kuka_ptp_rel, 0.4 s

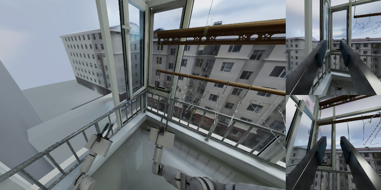R joints -64 113 99 -9 0 -103 -35, 545 -164 2, 70 -27 66, -37 -93 2, 28. L joints -80 -95 111 -83 7 -38 1, 542 245 -78, 85 -34 41, -37 -93 0, 28. Torso joints 24. Base. Camera 49 -1 448, 88 0 -47, 0 -100 0

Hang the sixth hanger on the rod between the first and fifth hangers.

R: GRIP(28.1)
L: PTP_REL {A1 0.14, A2 0.02, A3 0.03, A4 -0.71, A5 0.10, A6 0.61, A7 -0.06}
L: GRIP(28.5)
